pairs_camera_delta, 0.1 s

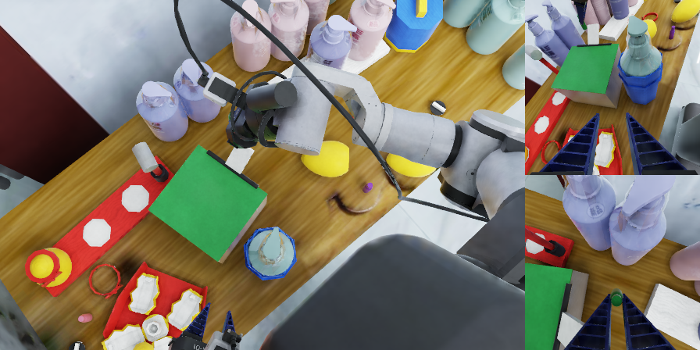R -54 -109 1023, -47 -7 88, 45 -88 17, 16. L -74 229 906, 16 -67 73, 90 40 18, 36. Camera 1135, 0 -20 -98

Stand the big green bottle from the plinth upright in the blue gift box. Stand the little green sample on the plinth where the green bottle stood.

R: position x=+19 y=-22 z=+20 rotation rx=-1.1 ry=+1.6 rz=+6.3 grip=-16 | L: position x=+0 y=+0 z=+0 grip=+1
